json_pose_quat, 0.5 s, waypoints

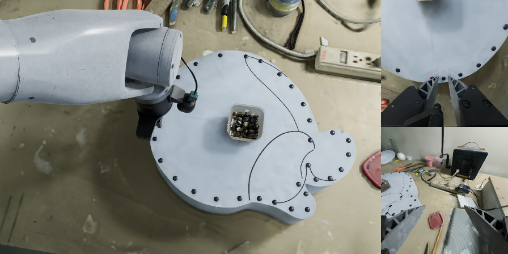R 354 -414 210, 77 27 -58, 35 -94 4, 82. L 368 116 113, 0 0 -100, -100 5 0, 20. Camera 118 4 852, 31 5 -95, 16 -99 0
{"right": {"position": [0.354, -0.414, 0.210], "rotation": [0.066, -0.874, -0.167, -0.452], "gripper": 0.082}, "left": {"position": [0.368, 0.116, 0.113], "rotation": [0.001, -0.687, 0.726, 0.002], "gripper": 0.020}}

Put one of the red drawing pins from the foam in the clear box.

{"left": {"position": [0.368, 0.116, 0.108], "rotation": [0.000, -0.688, 0.725, 0.003]}}
